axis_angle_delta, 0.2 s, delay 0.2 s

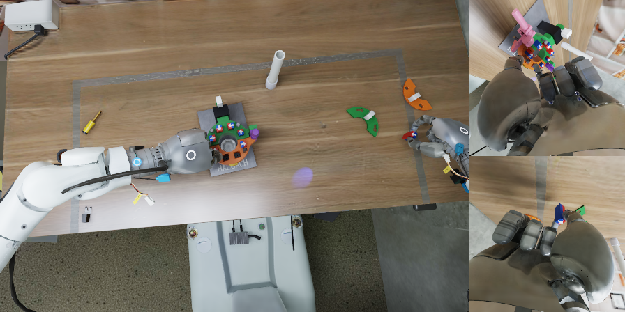R 482 -488 69, 15 19 -97, -85 53 -3, 14, tips -51 -149 233, -51 -169 232, -27 -142 136, -6 -143 132, 16 -145 128. L 472 92 158, 29 -8 -95, 31 -94 17, 27, tips -48 151 226, -47 185 226, -21 153 128, -1 156 123, 20 157 118. Camera 347 29 888, 16 -2 -99, -11 -99 0

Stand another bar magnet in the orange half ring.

right position: -0.5 5.7 1.0; rotation: -0.03 0.06 1.00 4.2; gripper: 0.0; thumb: 0.0 0.0 0.0; index: 0.0 0.0 0.0
left position: -0.9 2.2 0.9; rotation: -0.49 0.09 0.87 9.2; gripper: 3.0; thumb: 0.0 0.0 0.0; ring: 0.0 0.0 0.0
